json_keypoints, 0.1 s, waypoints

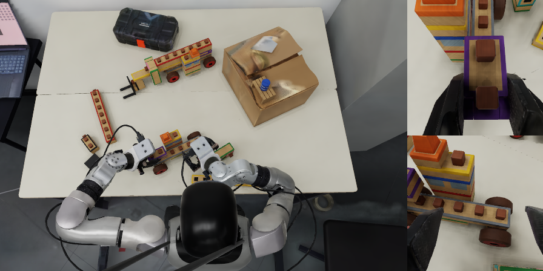R 285 39 126, 69 50 -53, 59 -81 1, 78. L 261 169 101, 31 -64 -71, -90 -43 0, 31. Camera 14 3 1034, 32 0 -95, -2 -100 -1
{"right": {"points": [202.6, -20.6, 190.0, 256.1, 78.2, 125.5, 313.8, -0.5, 126.6]}, "left": {"points": [224.5, 245.0, 185.4, 237.9, 157.4, 100.5, 284.3, 179.6, 100.6]}}

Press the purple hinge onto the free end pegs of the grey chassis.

{"right": {"points": [201.9, -20.5, 189.8, 255.8, 79.0, 126.1, 314.2, -0.7, 127.8]}, "left": {"points": [225.9, 241.6, 178.8, 252.8, 160.2, 94.2, 270.9, 168.6, 94.2]}}
